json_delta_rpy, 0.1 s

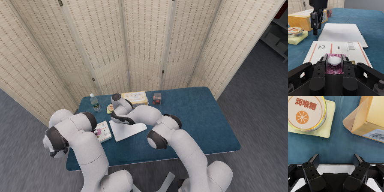R 615 265 25, 16 6 -99, 37 -93 1, 71. L 427 462 65, 38 -84 -39, -91 -41 0, 26. Camera -63 80 1121, 63 -3 -78, -5 -100 0

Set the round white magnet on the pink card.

{"right": {"position": {"x": -0.2, "y": -0.1, "z": -2.7}}, "left": {"rotation": {"roll": -0.2, "pitch": -0.1, "yaw": -0.1}, "grip": 0.00}}
